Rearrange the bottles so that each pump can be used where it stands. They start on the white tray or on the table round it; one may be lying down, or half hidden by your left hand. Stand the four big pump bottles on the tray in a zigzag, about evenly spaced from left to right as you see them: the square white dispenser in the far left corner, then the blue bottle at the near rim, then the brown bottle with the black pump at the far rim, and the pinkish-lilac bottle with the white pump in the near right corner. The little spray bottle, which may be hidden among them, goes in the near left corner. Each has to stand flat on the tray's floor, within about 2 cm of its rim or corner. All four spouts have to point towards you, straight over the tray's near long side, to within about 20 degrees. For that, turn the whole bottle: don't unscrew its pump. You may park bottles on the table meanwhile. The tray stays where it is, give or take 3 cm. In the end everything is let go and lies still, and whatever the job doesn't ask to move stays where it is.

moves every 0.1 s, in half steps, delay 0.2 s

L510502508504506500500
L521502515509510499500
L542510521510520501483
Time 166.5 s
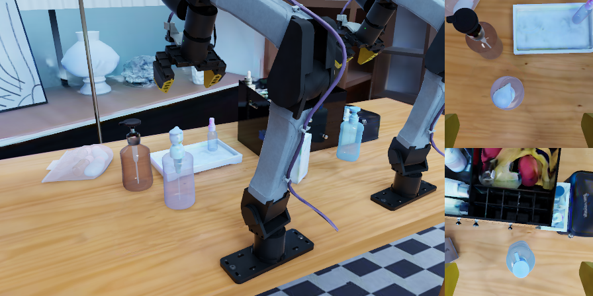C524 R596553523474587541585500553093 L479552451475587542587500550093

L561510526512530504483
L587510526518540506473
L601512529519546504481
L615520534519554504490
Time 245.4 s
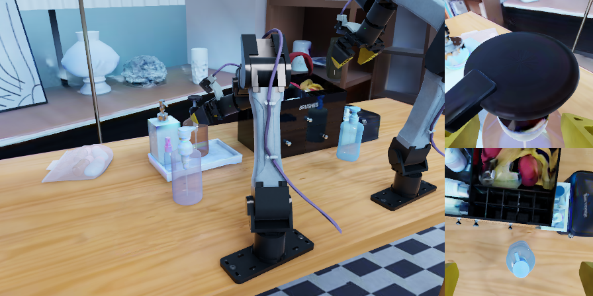C524 R596553523474587541585500553093 L479589515411537527530505595060

L558434471509496506500
L543448448506498499500
L530462427503500489500
L520470391503496489500
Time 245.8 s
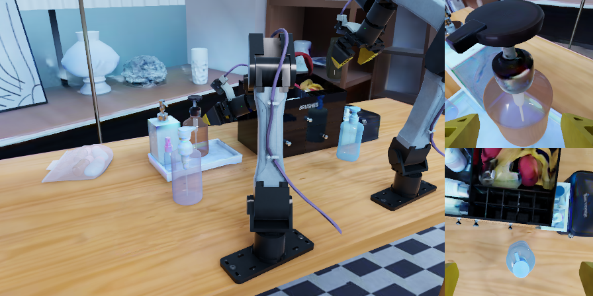C524 R596553523474587541585500553093 L489589512413540527533509594060

L520486370502494487500
L522488345502488496500
L525482332505484504500
L522478324504482507500
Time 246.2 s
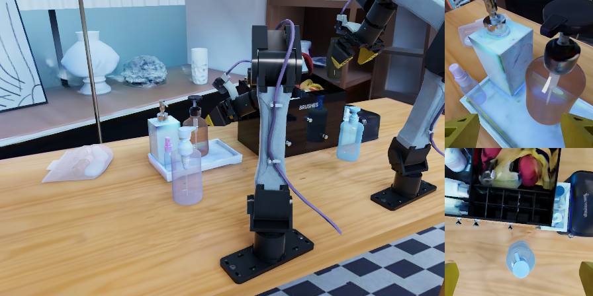C524 R596553523474587541585500553093 L491587494414545524531508595060

L515474319505482508500
L499474331504484510500
L487474343504486510500
L475474372501490509500
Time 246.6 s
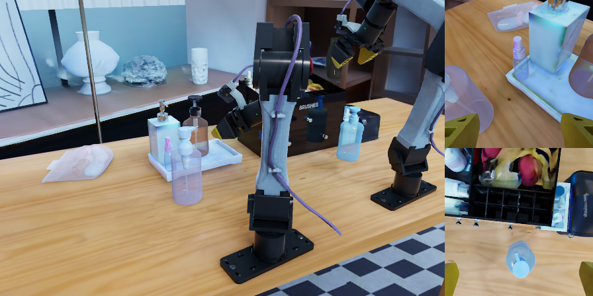C524 R596553523474587541585500553093 L495586468414547518524508597060

L468476395499494510500
L473484434503498505500
L480494461508500497500
L486498478
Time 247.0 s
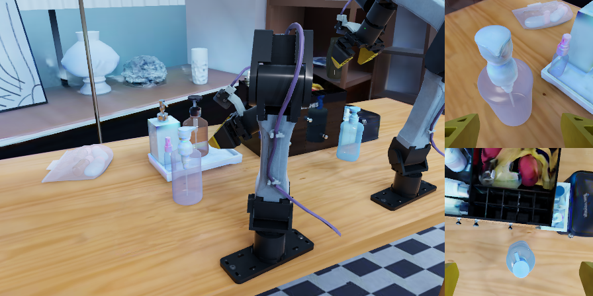C524 R596553523474587541585500553093 L492583452413547516520505598060

L492500486
L495490496507504503500
L498482504509502504500
L499482503509502504500
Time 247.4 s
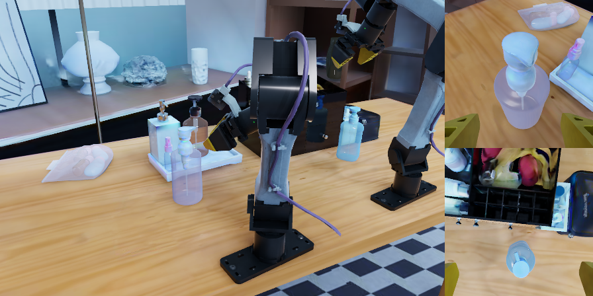C524 R596553523474587541585500553093 L490583449414548516520503598060

L499484503508502505500
L499484503508502505500
L499484503508502505500
L499484503509502504500
L499484503508502505500
L498486504508500505500
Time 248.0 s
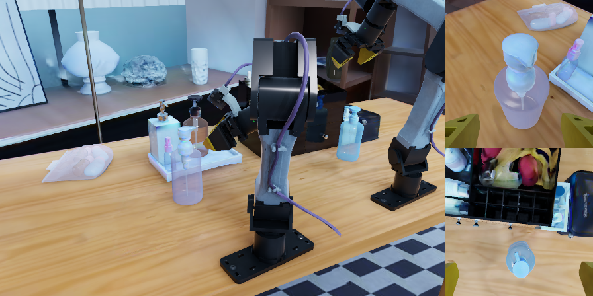C524 R596553523474587541585500553093 L490582449414548517521503598060

L498488504508500505500
L498488504508500505500
L498488504508502505500
L499488506508502505500
L498488504505500504500
L499490503505500504500
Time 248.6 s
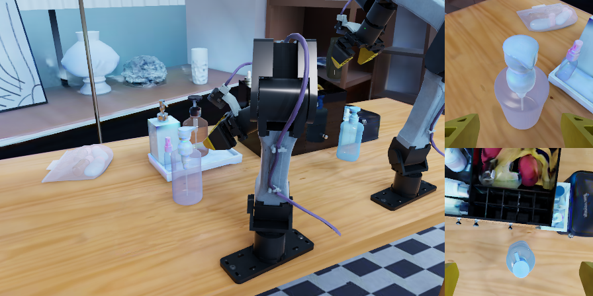C524 R596553523474587541585500553093 L490582449414548517521503598060

L499490503505500504500
L499490506508500505500
L498490504508500505500
L498490504508500505500
L491492501507500507500
L483494496506498513500
L476498496505498511500
L469502496505498511500
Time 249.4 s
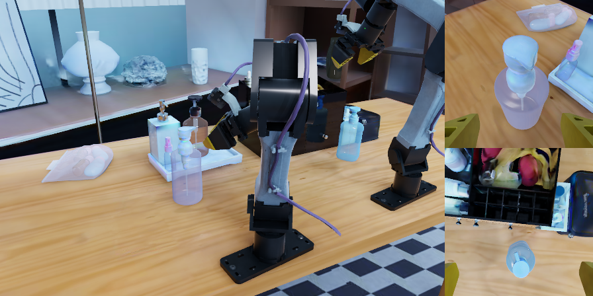C524 R596553523474587541585500553093 L490582449414548518521502598060

L464510503506500506500
L465518512506504501500
L462522519506506499500
L464522525506508499500
